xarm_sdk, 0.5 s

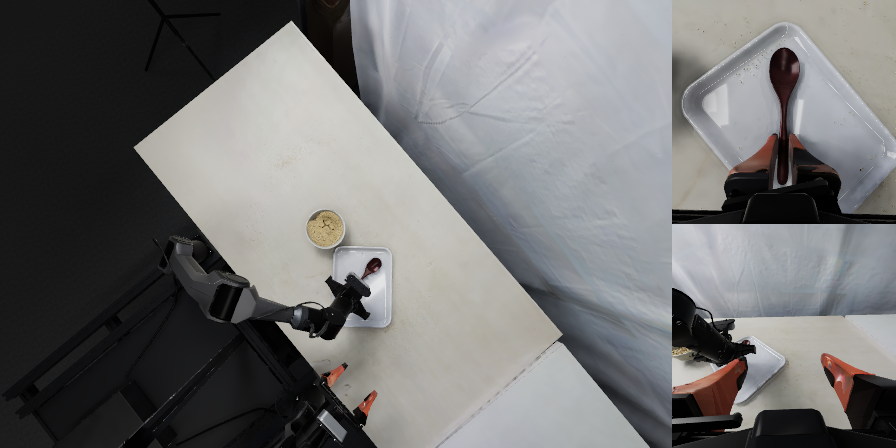R 179 -286 175, 97 5 -24, 4 -100 -2, 100. L 322 -116 21, 40 -1 -91, 13 -99 7, 11. Camera 380 40 942, 3 4 -100, 77 -64 0
right.set_servo_cartesian([179.4, -285.7, 174.7, -175.8, -75.9, -1.5])
right.set_gripper_position(850)
left.set_servo_cartesian([322.2, -115.6, 20.8, 175.7, -23.5, 9.5])
left.set_gripper_position(96)

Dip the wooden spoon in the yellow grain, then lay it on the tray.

right.set_servo_cartesian([179.4, -285.7, 174.8, -175.9, -75.9, -1.4])
left.set_servo_cartesian([322.3, -115.9, 22.1, 175.4, -23.6, 9.1])
left.set_gripper_position(195)
